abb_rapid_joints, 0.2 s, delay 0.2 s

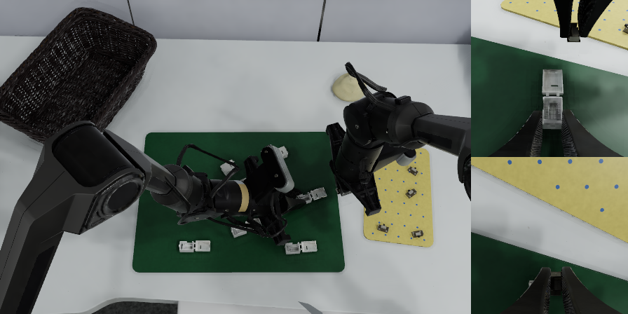R joints 24 106 -58 -4 43 97, 296 -181 51, 3 0 -100, -94 -33 -3, 10. L joints -46 130 -58 34 -35 -11, 287 -99 18, 27 -77 -58, -94 -33 -1, 15. Camera -120 -2 866, 50 1 -86, 1 -100 -1
T_ROB_R: MoveAbsJ [24.2,106.4,-57.5,-3.9,43.5,97.1], vmax, fine, tool0;
T_ROB_R: g_MoveTo 9.6;
T_ROB_L: MoveAbsJ [-46.3,130.1,-57.7,34.4,-35.1,-11.0], vmax, fine, tool0;
T_ROB_L: g_MoveTo 15.0;

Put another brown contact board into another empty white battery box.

T_ROB_R: MoveAbsJ [29.6,110.2,-64.7,-2.7,47.8,101.9], vmax, fine, tool0;
T_ROB_R: g_MoveTo 5.3;
T_ROB_L: MoveAbsJ [-46.3,130.0,-57.7,34.4,-34.9,-11.0], vmax, fine, tool0;
T_ROB_L: g_MoveTo 11.3;
